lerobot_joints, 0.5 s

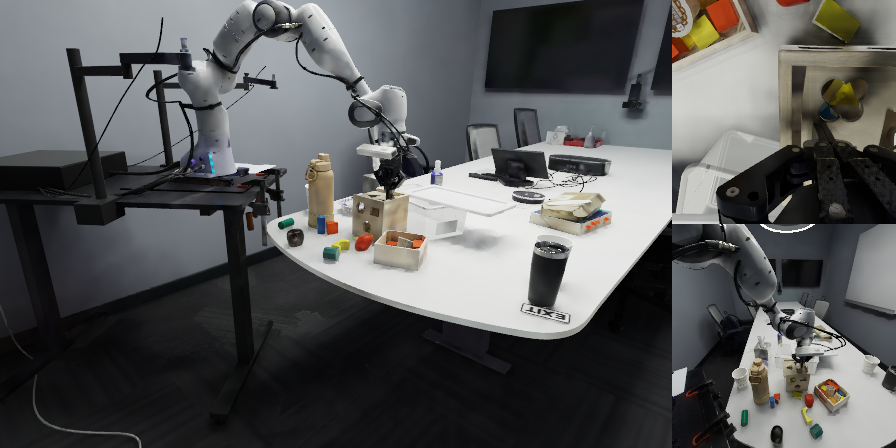R joints -11 44 0 -102 1 146 -63, 640 -126 142, 0 1 -100, -77 64 0, 0. Camera 612 -1441 490, -11 94 -32, 99 11 0
{"j1.pos": -11.5, "j2.pos": 44.3, "j3.pos": 0.2, "j4.pos": -101.5, "j5.pos": 0.5, "j6.pos": 146.3, "j7.pos": -63.1, "grip.pos": 0}

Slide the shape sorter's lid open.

{"j1.pos": -10.9, "j2.pos": 45.4, "j3.pos": 0.2, "j4.pos": -102.5, "j5.pos": 0.3, "j6.pos": 148.5, "j7.pos": -62.2, "grip.pos": 0}
